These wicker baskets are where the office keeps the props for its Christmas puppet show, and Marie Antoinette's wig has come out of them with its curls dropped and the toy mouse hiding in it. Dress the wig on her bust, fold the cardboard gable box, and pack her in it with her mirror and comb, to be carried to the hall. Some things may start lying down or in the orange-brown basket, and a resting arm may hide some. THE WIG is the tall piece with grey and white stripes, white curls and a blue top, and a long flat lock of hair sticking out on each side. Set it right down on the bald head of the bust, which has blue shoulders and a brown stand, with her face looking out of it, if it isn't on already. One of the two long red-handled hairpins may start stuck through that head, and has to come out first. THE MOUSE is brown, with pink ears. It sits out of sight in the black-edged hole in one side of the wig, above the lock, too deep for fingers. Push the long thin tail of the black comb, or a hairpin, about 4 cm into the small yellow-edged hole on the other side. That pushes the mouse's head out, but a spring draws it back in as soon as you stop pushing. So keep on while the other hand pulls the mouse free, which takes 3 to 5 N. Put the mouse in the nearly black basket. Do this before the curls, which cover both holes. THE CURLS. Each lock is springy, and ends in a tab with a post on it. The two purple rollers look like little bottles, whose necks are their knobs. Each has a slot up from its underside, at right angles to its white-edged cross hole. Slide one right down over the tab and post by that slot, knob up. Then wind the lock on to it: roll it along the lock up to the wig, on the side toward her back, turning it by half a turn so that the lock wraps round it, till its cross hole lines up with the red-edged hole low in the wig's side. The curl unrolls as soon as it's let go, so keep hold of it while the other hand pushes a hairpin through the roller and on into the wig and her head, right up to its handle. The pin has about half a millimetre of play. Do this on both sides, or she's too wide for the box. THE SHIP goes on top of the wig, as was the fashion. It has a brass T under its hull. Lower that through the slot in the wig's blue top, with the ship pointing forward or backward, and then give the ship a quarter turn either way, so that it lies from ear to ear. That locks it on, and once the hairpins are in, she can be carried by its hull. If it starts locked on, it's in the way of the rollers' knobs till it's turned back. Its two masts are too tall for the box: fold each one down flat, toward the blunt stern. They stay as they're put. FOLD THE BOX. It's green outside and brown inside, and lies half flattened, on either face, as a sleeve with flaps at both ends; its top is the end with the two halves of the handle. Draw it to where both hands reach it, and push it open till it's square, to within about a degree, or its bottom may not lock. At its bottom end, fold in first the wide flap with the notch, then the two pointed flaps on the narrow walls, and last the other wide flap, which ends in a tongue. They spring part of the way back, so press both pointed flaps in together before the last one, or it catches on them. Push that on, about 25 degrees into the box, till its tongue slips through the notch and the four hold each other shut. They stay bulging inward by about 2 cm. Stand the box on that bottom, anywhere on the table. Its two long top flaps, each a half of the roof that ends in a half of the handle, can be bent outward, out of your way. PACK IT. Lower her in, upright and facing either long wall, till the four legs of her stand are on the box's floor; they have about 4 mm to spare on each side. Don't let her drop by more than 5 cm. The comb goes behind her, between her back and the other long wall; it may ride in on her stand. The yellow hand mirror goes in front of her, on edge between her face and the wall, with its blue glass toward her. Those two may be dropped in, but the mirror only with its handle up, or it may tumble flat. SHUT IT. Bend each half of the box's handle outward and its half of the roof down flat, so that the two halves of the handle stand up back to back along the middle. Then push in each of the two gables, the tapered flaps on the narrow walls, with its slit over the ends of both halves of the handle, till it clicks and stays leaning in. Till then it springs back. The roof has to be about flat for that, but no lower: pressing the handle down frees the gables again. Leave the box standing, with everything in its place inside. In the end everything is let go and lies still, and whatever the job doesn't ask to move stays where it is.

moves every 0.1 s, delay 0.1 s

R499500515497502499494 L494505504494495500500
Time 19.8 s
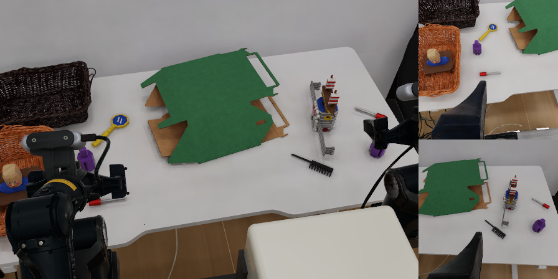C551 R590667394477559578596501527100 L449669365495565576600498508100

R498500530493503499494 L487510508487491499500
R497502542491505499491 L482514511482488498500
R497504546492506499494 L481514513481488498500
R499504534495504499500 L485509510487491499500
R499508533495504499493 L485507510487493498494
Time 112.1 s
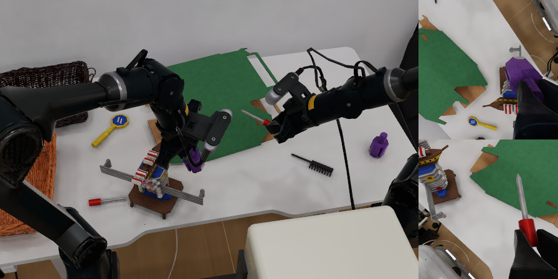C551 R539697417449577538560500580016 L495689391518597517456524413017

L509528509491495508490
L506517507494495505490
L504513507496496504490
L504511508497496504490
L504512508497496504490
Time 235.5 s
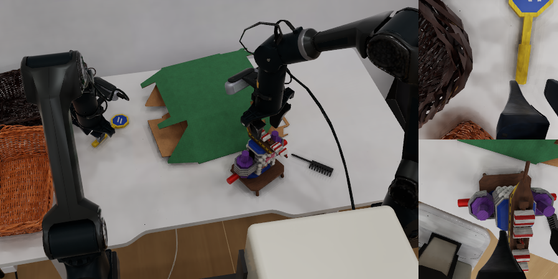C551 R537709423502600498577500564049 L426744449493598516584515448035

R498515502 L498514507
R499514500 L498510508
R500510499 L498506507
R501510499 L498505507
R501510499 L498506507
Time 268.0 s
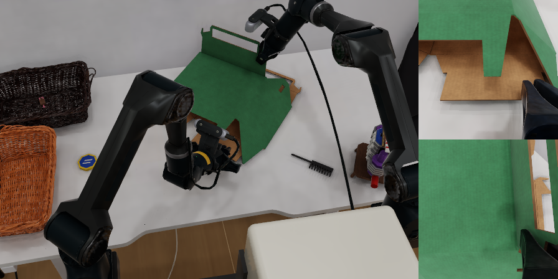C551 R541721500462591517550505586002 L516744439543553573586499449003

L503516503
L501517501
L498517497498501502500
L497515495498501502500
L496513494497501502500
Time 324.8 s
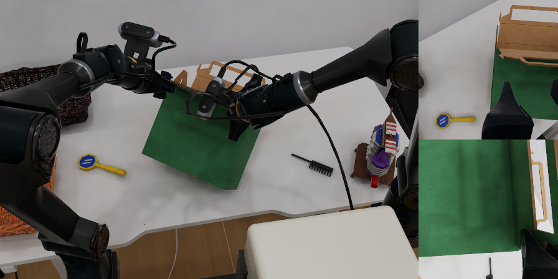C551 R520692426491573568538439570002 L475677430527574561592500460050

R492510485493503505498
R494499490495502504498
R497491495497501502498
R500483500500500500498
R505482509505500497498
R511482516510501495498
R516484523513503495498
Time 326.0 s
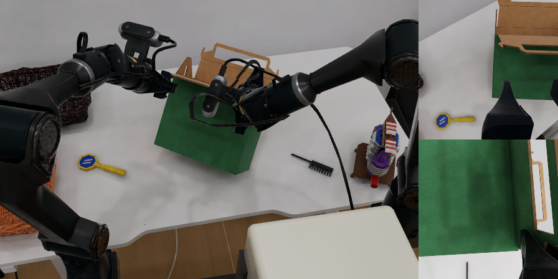C551 R524690434495563578529427561002 L475677430527574561592500460050

R517489518511506497498
R517489518511506497498
R516489516509507498498
R514491513508506499498
R513494511507506500498
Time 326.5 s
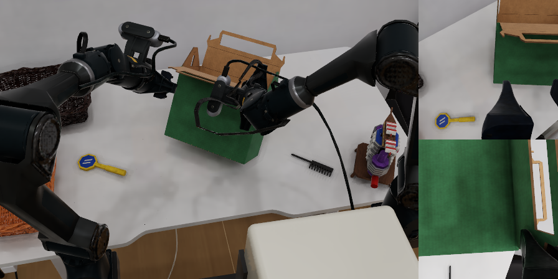C551 R527690439499556583525420554002 L475677430527574561592500460050

R511494509506506500498
R510496507505505500498
R510498506504505500498
R509499505504505500498
R509498505503505500498
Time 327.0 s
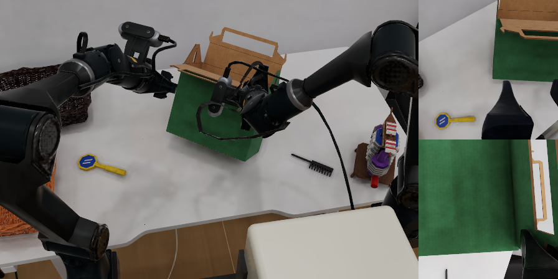C551 R528691440499553585526418551002 L475677430527574561592500460050

R509497504503505500498
R509496503502505500498
R509496503502505500498
R509497503502505500498
R509497503502505500498
R509496503502505500498
R509496503502505500498
R509496503502505500498
R509496503502505500498
R509496503502505500498
R509497503502504500498
R507497503502503500498
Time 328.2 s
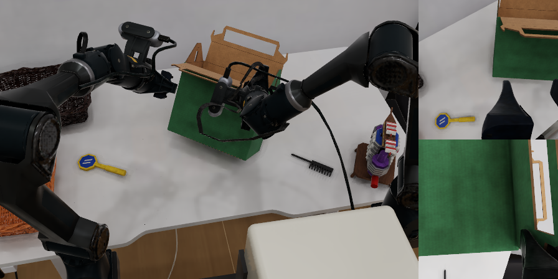C551 R529691441501552586526417550002 L475677430527574561592500460050

R504497502
R503497501
R502497501
R502497501
R502496501
R501496501
R501497501
R502497501
R501497501
R501497501
R501496501
R501496501
R502501500500501500498
R503506498499501500498
R503511497498501500498
R504515496496501499498
R498515488496500499498
R493516480496500499498
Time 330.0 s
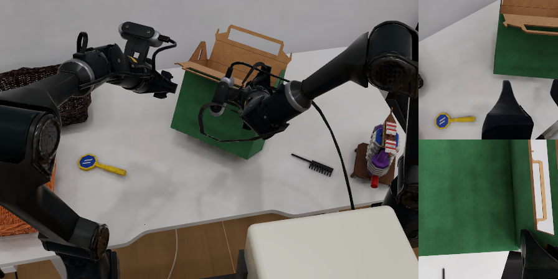C551 R530691441503551586527417549002 L475677430527574561592500460050

R488515473494500501498
R485515467491500503498
R483515465487501506498
R482515465484501507498
R487514473486501506498
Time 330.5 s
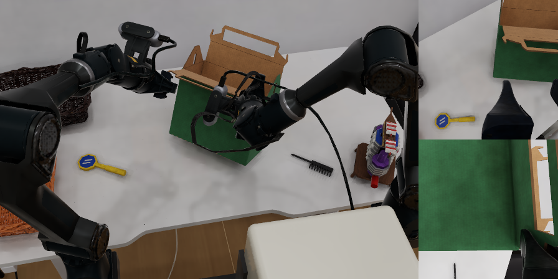C551 R525692433502553585528418551002 L475677430527574561592500460050

R488514475485500508498
R488514477484500509498
R489513479485500508498
R489514480485500509498
R490514482485500509498
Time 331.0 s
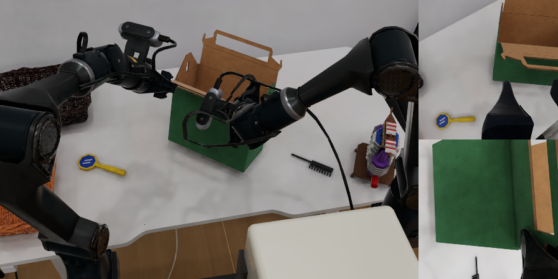C551 R522693426499564577533428560002 L475677430527574561592500460050

R491513483486500509498
R493506489490500507498
R493500492493500507498
R491500491491499507498
R489501489490499509498
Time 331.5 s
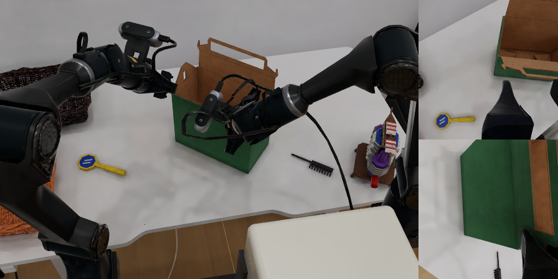C551 R520697422495573568540439569002 L475677430527574561592500460050

R489501489490499508498
R490501490493499507498
R490502492495499505498
R491502493496499505498
R491502493496499505498
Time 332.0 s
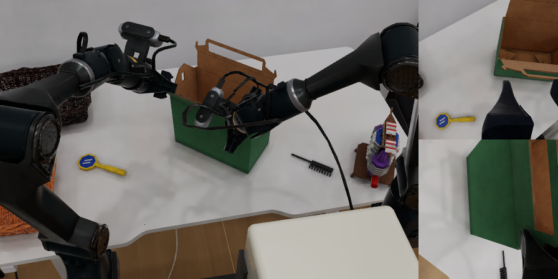C551 R520697421493577564541444572002 L475677430527574561592500460050

R491502493496499505498
R491502493496499505498
R491502493496499505498
R491502493496499505498
R492502494496499505498 L508499512500500500478
R493501495496499505498 L517498525500500499478
R493501496496499505498 L523497534500500499489
R493501496496499505498 L519497526
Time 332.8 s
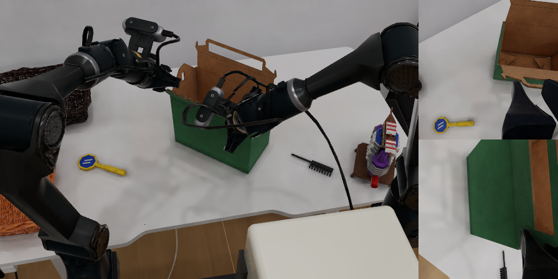C551 R520697421493577563542445572002 L478677435527575561592499461029

R493501495496499504498 L520497526501500500480
R492501494497499504498 L522497529501500501480
R492501494497498504498 L526497534501500501490
R492501494497499504498 L520497525
R492502494497499504498 L522500524500500500492
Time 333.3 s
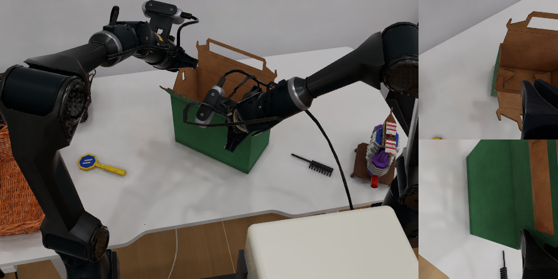C551 R520697421493577563542445572002 L486676448527574562592499461008

R492501494497498504498 L526503525500501500492
R492501494497498504498 L531504529
R492502494497499504498 L524503520
R492502494497499504498 L525504519
R492501494497498504498 L528506521
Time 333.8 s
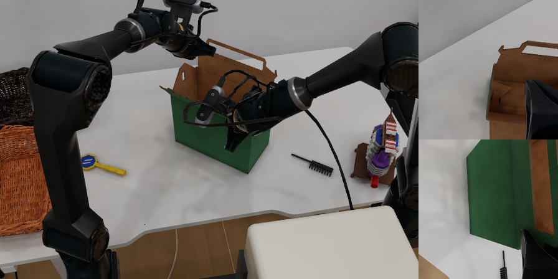C551 R520697421493577563542445572002 L496678459527574561592499461000

R492501494497499504498 L534507526
R492502494497499504498 L525505518
R492502494497498504498 L521503519
R492501494497498504498 L520501522
R492501494497499504498 L522502527
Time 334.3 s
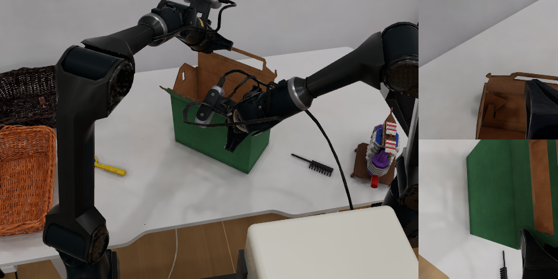C551 R520697421493577563542445572002 L505681468527575561592499461000

R493502494497499504498 L522503528
R492502494497498504498 L521507527
R492502494497498504498 L520509526
R492502494497499504498 L514506516
R492502494496499504498 L509502506
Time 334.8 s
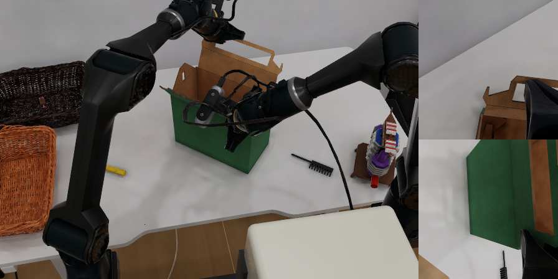C551 R520697421493577563542445572002 L512685481527575561592499461000

R493502494496499504498 L499492488
R492501494497498504498 L491483475
R492502494497499504498 L486477467
R492502494497499504498 L484472466503500499514
R492501494497498504498 L482472466504500498506
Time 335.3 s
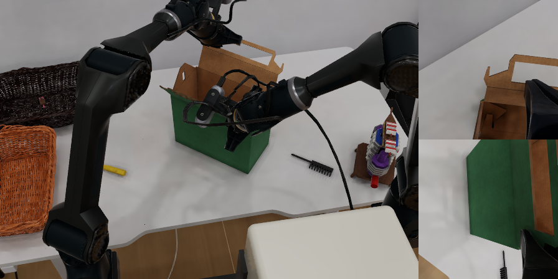C551 R520697422493577563542445572002 L509683474526577559592499461001

R492501494497498504498 L481475466503500499500
R492502494497498504498 L477481467503500499511
R492502494497498504498 L473487467502500500515
R492502493497498504498 L471492467502500500508
R492502493497499504498 L471494467502500499517
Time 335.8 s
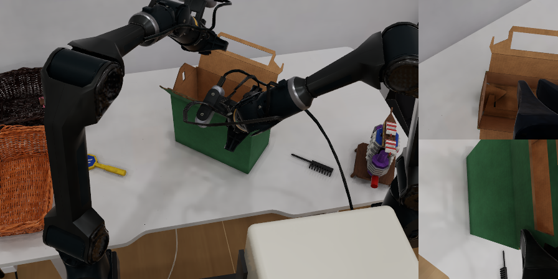C551 R520697422493577563542445572002 L500676460526576560592499461017

R492502493497499504498 L471494467502500499517
R492502494497499504498 L474494469503500499509
R493502494497499504498 L481494478
R493502494497499504498 L485494482503500499516
R493502494497499504498 L486494484502500499516
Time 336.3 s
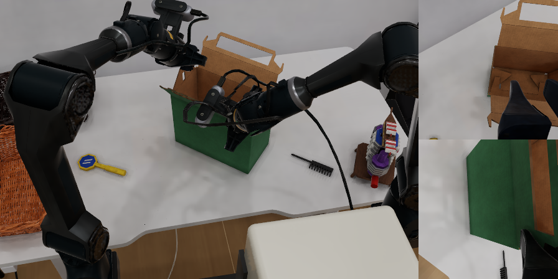C551 R520697422493577563542445572002 L489676448526576560592499461037

R492502494497499504498 L486495484502500500508
R492502493497499504498 L488496486
R492502493497499504498 L490497488
R492502494497499504498 L492497490
R493502494497499504498 L493496491
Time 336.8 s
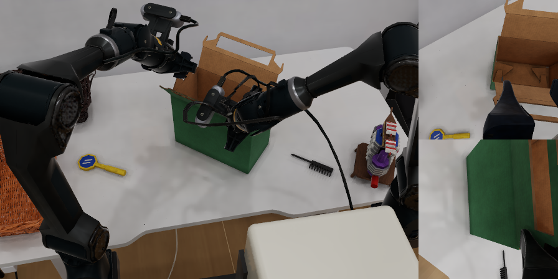C551 R520697422493577563542445572002 L485675442526576560592500461049

R493502494497499504498 L494496492
R492502494497499504498 L494496493
R492502494497499504498 L494497493
R492502494497499504498 L495497495
R492502494497498504498 L497497497
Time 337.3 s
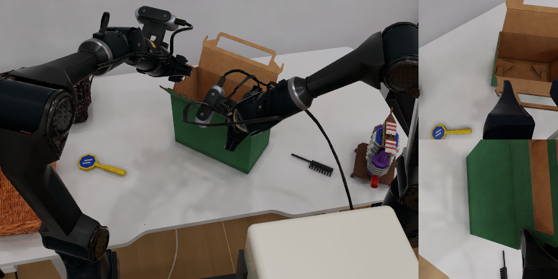C551 R520697422493577563542445572002 L482675439526576560592499461049

R492502494497498504498 L498497498
R492502493497498504498 L499497499
R492502493497499504498 L499497499
R492502493497499504498 L499497499
R492502494497499504498 L499497499
R493502494497499504498 L499497499
R493502494497499504498 L499497499
R492502494497499504498 L499497499
R492502494497499504498 L499497499
R492502494497499504498 L499497499
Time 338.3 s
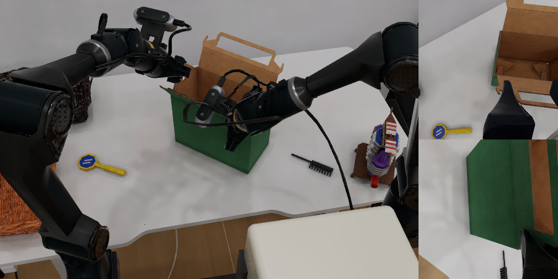C551 R520697422493577563542445572002 L482674439526575561592500461049

R492502493497499504498 L500498499
R492502493497498504498
R492502494497499504498
R493502494497499504498
R494501495497499503520 L494498487498505504500
R495500497498499503520 L487495473496510509500
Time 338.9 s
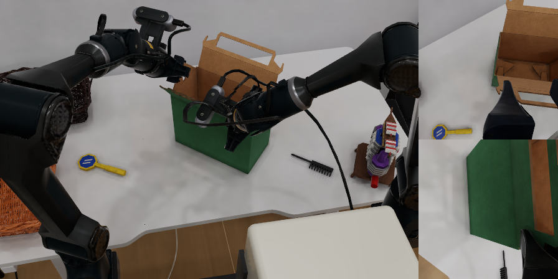C551 R520697421493577563542445572005 L482674438526574561592500461049

R496499498499499502514 L486496470495512510500
R498496502501499501525 L483500465493514512500
R499494504502499500524 L481504462492516514500
R511490496502499500513 L480509462492518516500
R523487487 L480512463491519517500
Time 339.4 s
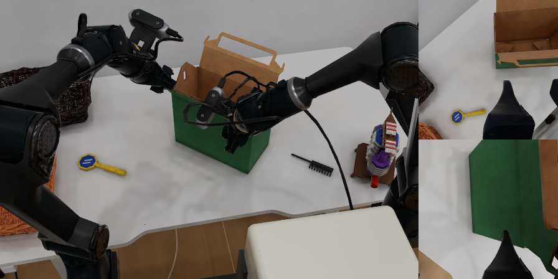C551 R521698421493579562542446573043 L475671427525581553583510445049

R519487489 L486510475493513512500
R520484487501501504500 L485513479493513512500
R524483486501503506500 L483517479493514514500
R533483490500509509500 L481523479492518517495
R538485496500514511500 L479526479492519518495
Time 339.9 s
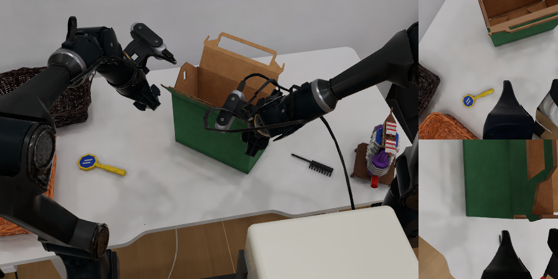C551 R532695417496578562542445572044 L470675418520588542568518429048

R526488499500512509500 L485520485494514513500
R526491502499514510500 L485523488493513513500
R531492505499516511500 L484527489492514514500
R525493504499514510500 L487524490493512511500
R527494504500515511500 L486527490492513513500
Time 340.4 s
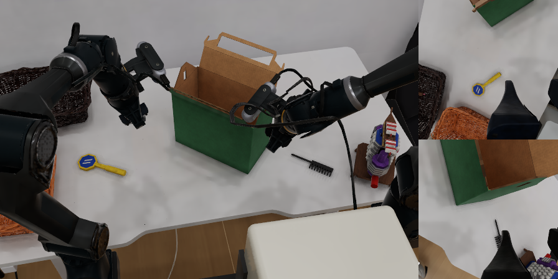C551 R546693416500578562560450563044 L464682413512593534548525416045

R531496505500517512500 L485530490492515514500
R525496504500513510500 L487525492493511512500
R527498505499514510500 L486528493493514513500
R530499505499516512500 L487531495493515514500
R522499504500513511500 L490526496494513511500
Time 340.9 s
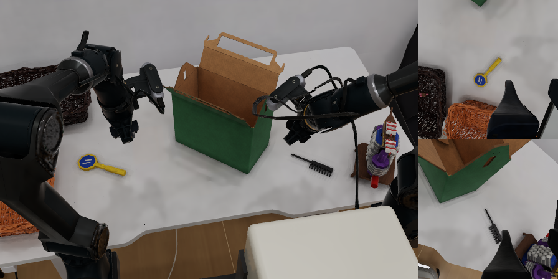C551 R559693418506579561575456549044 L459692411502597526530524408045

R523500503500514512500 L489529497494514512495
R526502504500515513500 L488533499493516514495
R520501504500512511500 L491528499494513512500
R523502504500513511500 L490533500494514513500
R525502505500514513500 L489537503494515513500
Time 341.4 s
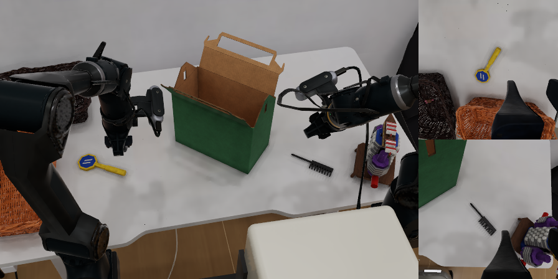C551 R573695420512580559588464532044 L455702410491598520510521403040

R520502504500512511500 L491533502494513511500
R519502504500511511500 L491534504494513512500
R519502505501511511500 L491537507494513512500
R518502505501511511500 L492537507494513512500
R516502505501509509500 L492539510495512511500
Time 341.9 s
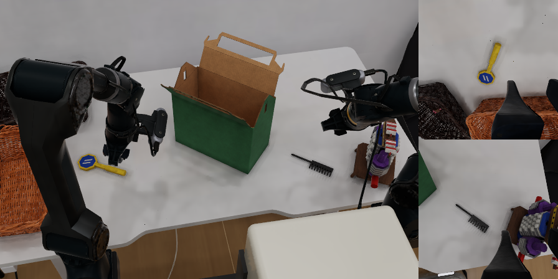C551 R585698421515582555596474513044 L451716413480597516490514402040

R514502506501508509500 L493540514495512511500
R514502506502508509500 L494541518496512512500
R507500505502505507500 L496528514498509509500
R508501506502505508500 L497528515498509508500
R512502507502507508500 L496532517497509508500
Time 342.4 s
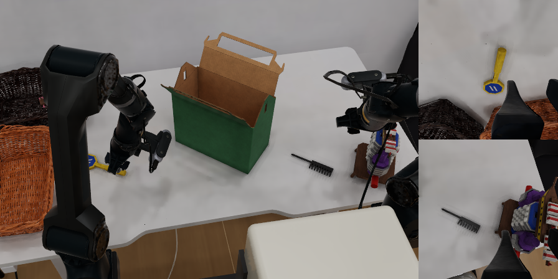C551 R594701421518584551598480499044 L449731417470594514474506404040

R510501507503506508500 L497529516497508507500
R512502507503507508505 L498524513498506506500
R516504508503508508505 L498519511499505506500
R519506509503509509500 L499513508499504505500
R518507509503508508500 L499507504499503503500
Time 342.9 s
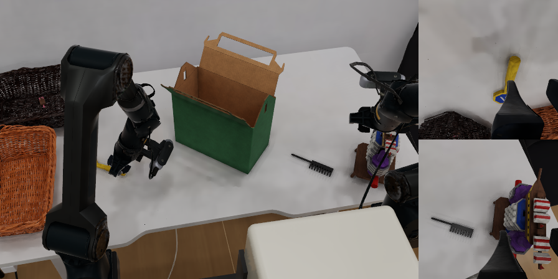C551 R602703422518586548598488484048 L448741422465593514466502406040

R513506509503506507500 L499503502499502502500
R510504509503505506500 L499502501
R507503509503504505500 L499502501
R505501509503503504500 L499502501
R504500509503502503500 L499502501
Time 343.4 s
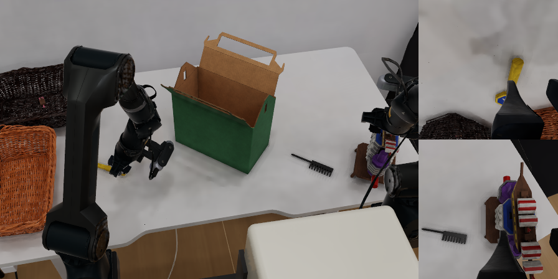C551 R609708422518588544596494473048 L448741422465593515465501406040

R503499509504501503500
R503499509504502503500
R503499509504502503500
R502498509504501503500
R500497509504500502500
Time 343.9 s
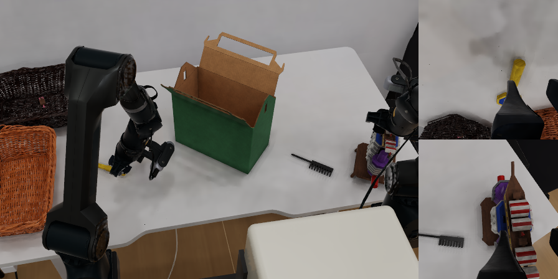C551 R612710423518589543595496468048 L448742423464592515464501407040

R498496509504499502500
R497495508504499501500
R497494509504498501500
R496494509504498501500
R497494509504498501500
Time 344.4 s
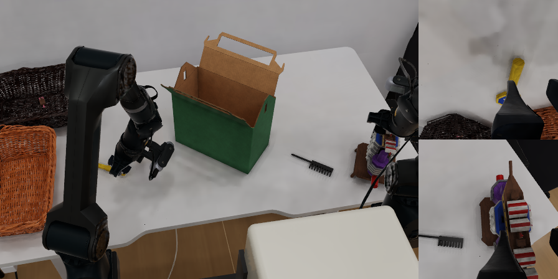C551 R613710423517589542595497468048 L448742423464592514464500407040

R497494509505499501500
R497494509505499501500
R497494509505499501500
R497494509504499500500
R497494508504498500500
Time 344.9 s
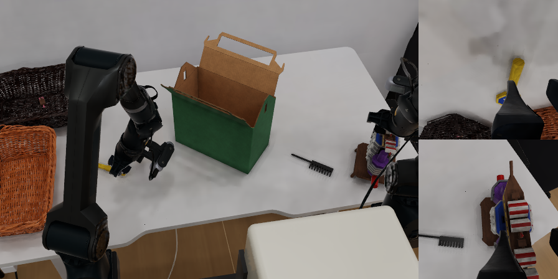C551 R613710423517589543595497467048 L448742423464592514464500407040

R497494508504498501500
R497494508504498501500
R496494508504498501500
R497494508504499501500
R497494509504499500500
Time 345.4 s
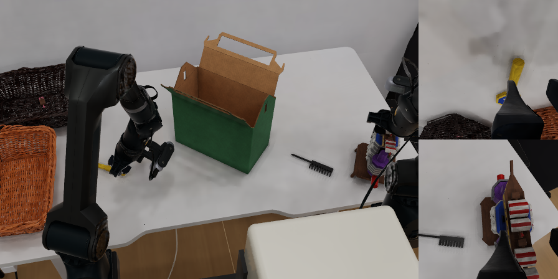C551 R613710423517589543595498468048 L448742423464592514464500407040

R498494509504499500500
R497494509504499500500
R497494508504498500500
R497494508504498501500
R497495508504498501500
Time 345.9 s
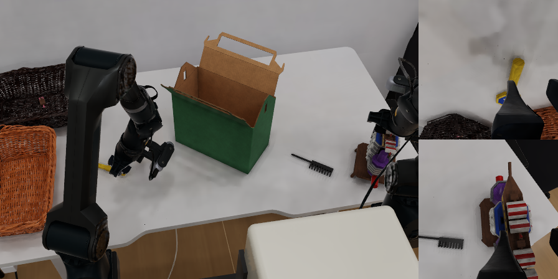C551 R613710423518589543594497467048 L448742423464592514464500407040

R496494508504498501500
R497494508504499501500
R497494508504499501500
R497494508504499500500
R498500513504498502500 L499508504
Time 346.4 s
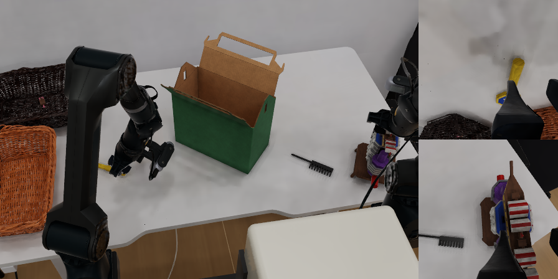C551 R613710423517589543595497468048 L448742423464592514464500407040

R499506516504497503500 L498515506500498500500
R499508519505497504500 L497518507
R498502518505497503500 L498512506
R498500517506497500500 L497510505
R499498517506497501500 L496510504
